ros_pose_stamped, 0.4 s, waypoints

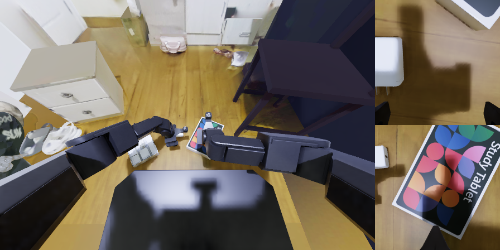R 471 -67 208, 43 1 -90, 0 -100 -1, 0. L 515 106 71, 3 -20 -98, -99 -15 0, 81. Base. Camera 217 26 761, 50 0 -86, 0 -100 0
right_pose: {position: {x: 0.4714, y: -0.0672, z: 0.2080}, orientation: {x: -0.975, y: -0.001, z: -0.220, w: 0.004}}
right_gripper: {position: 0.0000}
left_pose: {position: {x: 0.5151, y: 0.1056, z: 0.0711}, orientation: {x: 0.755, y: -0.648, z: 0.076, w: 0.068}}
left_gripper: {position: 0.0813}
base: {forward: 0.0000, left: 0.0000, turn_left: 0.000}

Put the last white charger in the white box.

right_pose: {position: {x: 0.4714, y: -0.0671, z: 0.2079}, orientation: {x: -0.975, y: 0.000, z: -0.220, w: 0.004}}
left_pose: {position: {x: 0.5153, y: 0.1056, z: 0.0713}, orientation: {x: 0.755, y: -0.648, z: 0.076, w: 0.068}}
left_gripper: {position: 0.0822}
base: {forward: 0.0179, left: -0.0073, turn_left: 0.000}
